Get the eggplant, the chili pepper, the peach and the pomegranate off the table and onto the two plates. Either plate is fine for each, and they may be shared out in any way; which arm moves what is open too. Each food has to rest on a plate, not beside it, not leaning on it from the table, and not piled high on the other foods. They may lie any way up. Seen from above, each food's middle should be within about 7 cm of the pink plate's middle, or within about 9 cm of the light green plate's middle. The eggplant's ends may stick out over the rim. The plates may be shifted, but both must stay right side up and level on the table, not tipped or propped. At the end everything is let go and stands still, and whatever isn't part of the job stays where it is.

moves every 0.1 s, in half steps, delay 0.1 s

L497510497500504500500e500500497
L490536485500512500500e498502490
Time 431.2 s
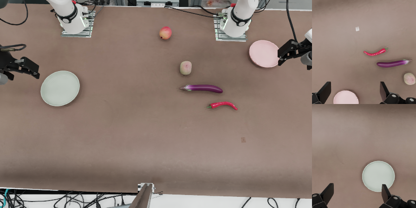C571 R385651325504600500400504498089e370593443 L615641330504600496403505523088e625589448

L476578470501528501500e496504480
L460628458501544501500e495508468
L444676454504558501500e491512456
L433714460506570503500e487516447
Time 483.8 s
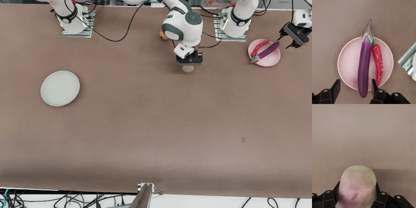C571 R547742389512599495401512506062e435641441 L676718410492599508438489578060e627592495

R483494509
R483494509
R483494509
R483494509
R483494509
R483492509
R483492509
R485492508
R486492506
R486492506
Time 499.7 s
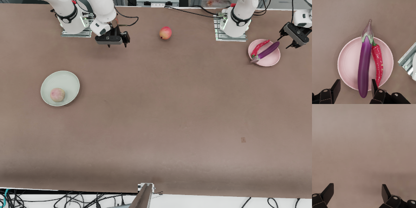C571 R448723409504600498400505505089e369587470 L676718410492599508438489578060e627592495

R587514553503504503500
R586514555503506503500
R586514555503506503500
R581514556503504503500
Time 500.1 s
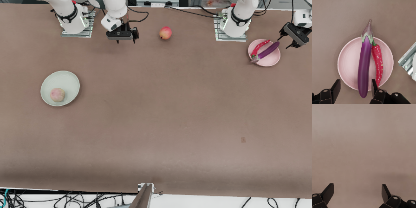C571 R462724417504600498400504505089e376588467 L676718410492599508438489578060e627592495

R580514555503504503500
R579512556503504503500
R577512555502504504500
R577510555503504506500
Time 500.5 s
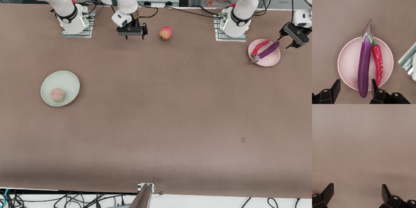C571 R473725425505600499400505505089e382589465 L676718410492599508438489578060e627592495

R577512555500504506500
R577512552500504506500
R577512549500504506500
R575512548499502507500
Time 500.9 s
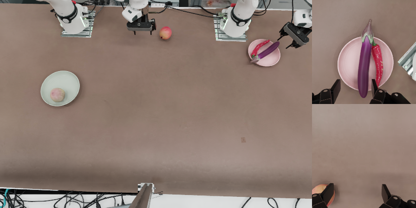C571 R483726432504600501400504506089e388591463 L676718410492599508438489578060e627592495

R577512547497502506500
R577514547497502506500
R577514549497502506500
R577516549497502506500
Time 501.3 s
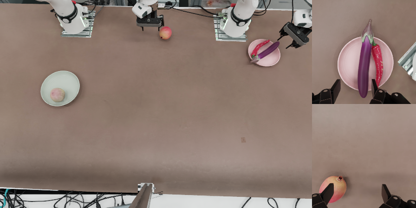C571 R495727440503600502400503506089e397594461 L676718410492599508438489578060e627592495

R577516549496502504500
R572516545496502504500
R565516539496502504500
R554516531496504504500
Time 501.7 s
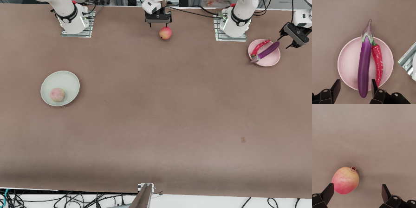C571 R505728447503600502400503505089e403598460 L676718410492599508438489578060e627592495

R536512517496504504500
R527514515493502505500
R522514512493502505500
R520514513494502503500
